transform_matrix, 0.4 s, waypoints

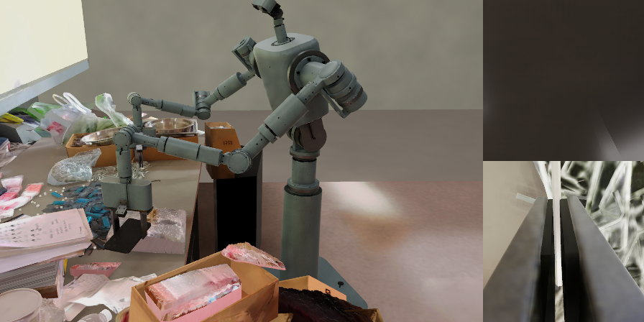R 578 -490 59, 0 1 -100, 99 -16 0, 2. L 705 272 114, 0 1 -100, 85 -53 0, 86. Base. Head -6 55. Camera 790 1601 821, -31 -89 -34, -95 32 0
right matrix: 0.156 0.988 0.001 0.578 0.988 -0.156 0.008 -0.490 0.008 0.000 -1.000 0.059; gripper: 0.002
left matrix: 0.533 0.846 0.003 0.705 0.846 -0.533 0.005 0.272 0.006 0.000 -1.000 0.114; gripper: 0.086
base: 0.000 0.000 0.000
head: -0.105 0.957

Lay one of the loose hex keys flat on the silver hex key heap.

right matrix: 0.170 0.985 0.003 0.634 0.985 -0.170 0.006 -0.530 0.006 0.002 -1.000 0.049; gripper: 0.000
left matrix: 0.829 0.559 0.007 0.670 0.558 -0.829 0.012 0.231 0.013 -0.006 -1.000 0.124; gripper: 0.070
base: 0.000 0.000 0.001
head: -0.104 0.957
